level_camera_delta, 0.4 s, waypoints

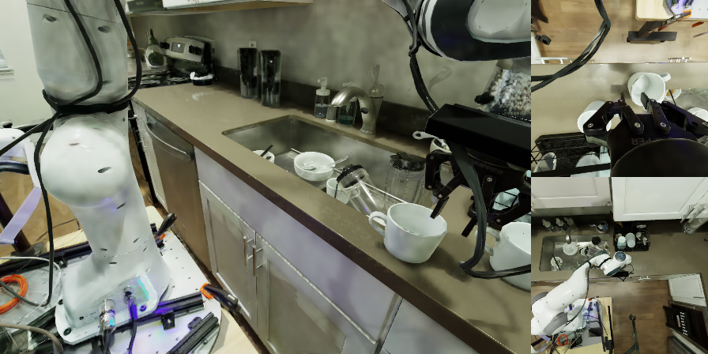R 290 258 312, -5 100 6, -61 -8 79, 42. Camera 354, 0 50 86, 100 0 0

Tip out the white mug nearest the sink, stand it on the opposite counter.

R494530500500500500501
